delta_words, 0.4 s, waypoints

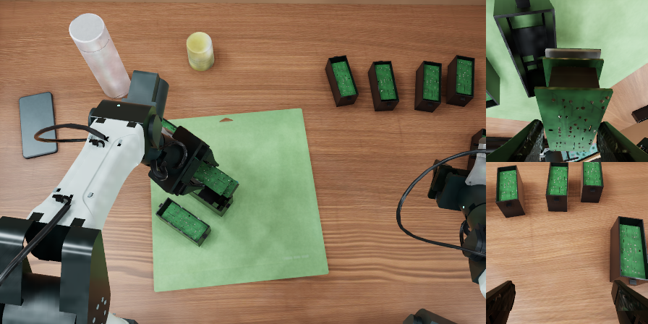R 396 741 261, 12 62 78, 99 1 -16, 75. L -64 742 252, 54 84 -1, 54 -33 77, 34. Camera 863, 0 94 35, 100 -1 0

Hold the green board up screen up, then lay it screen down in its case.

R right 57 up 15 away 18 tipaway 2 cw 8 tipright 1 open 1 L left 1 down 10 near 2 tipnear 2 cw 1 close 11
